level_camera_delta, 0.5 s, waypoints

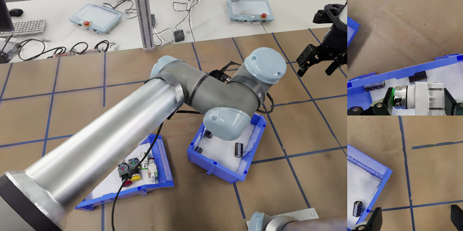R 436 475 413, 0 99 -10, 100 1 7, 88. L 141 588 318, -13 98 15, 68 -2 73, 63. Camera 772, 0 87 49, 100 0 0

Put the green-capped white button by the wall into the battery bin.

R500500500 L604598537494473496460
